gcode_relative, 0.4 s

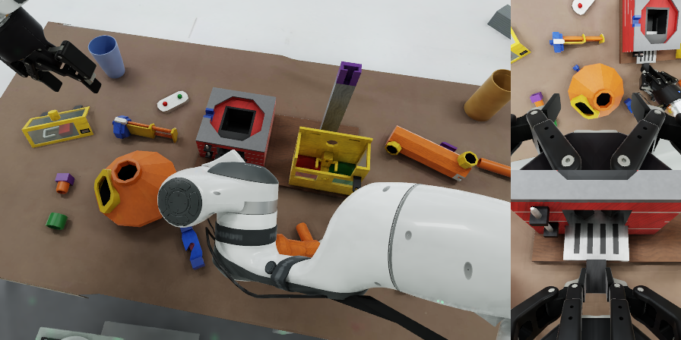R 465 136 41, 53 0 -85, 0 -100 0, 25. L 478 390 299, 12 -23 -97, -6 -97 23, 88. Camera 140 4 763, 45 8 -89, 19 -98 1

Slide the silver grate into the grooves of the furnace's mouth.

T1 G91 G1 X4.2 Y0.9 Z0.0 A0.0 B0.0 C0.0 S0.0
